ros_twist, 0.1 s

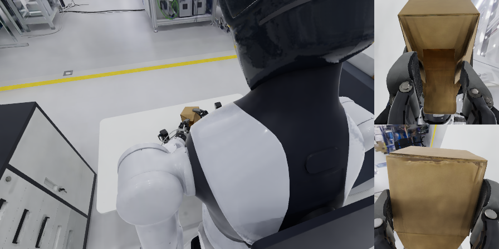R 470 -24 165, 76 58 -30, -26 -15 -95, 88. L 423 26 172, 80 -57 -20, 31 11 94, 47. Camera -165 216 888, 62 -19 -76, -30 -96 0

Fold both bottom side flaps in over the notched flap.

right_twist: {linear: {x: 0.000, y: 0.000, z: 0.000}, angular: {x: 0.00, y: 0.00, z: 0.00}}
right_gripper: {position: 0.077}
left_twist: {linear: {x: 0.021, y: -0.018, z: -0.006}, angular: {x: 0.01, y: -0.01, z: 0.05}}
left_gripper: {position: 0.036}
